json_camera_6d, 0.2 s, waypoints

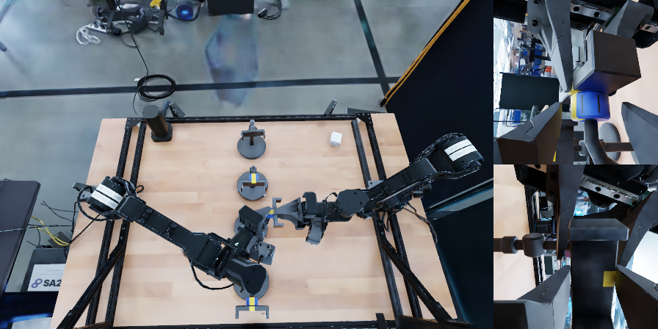R 85 133 730, -100 3 -1, 0 -43 -90, 30. L 54 139 726, 62 -56 55, 1 71 71, 43. Camera 923, 0 -42 -91
{"right": {"position": [0.085, 0.133, 0.730], "rotation": [0.029, 0.904, -0.427, -0.004, -0.427, -0.904], "gripper": 0.030}, "left": {"position": [0.054, 0.139, 0.726], "rotation": [0.783, 0.435, -0.443, 0.008, 0.706, 0.708], "gripper": 0.043}}

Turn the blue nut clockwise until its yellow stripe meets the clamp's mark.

{"right": {"position": [0.085, 0.133, 0.730], "rotation": [0.029, 0.904, -0.427, -0.004, -0.427, -0.904], "gripper": 0.019}, "left": {"position": [0.054, 0.138, 0.724], "rotation": [0.784, 0.427, -0.450, 0.025, 0.703, 0.711], "gripper": 0.044}}
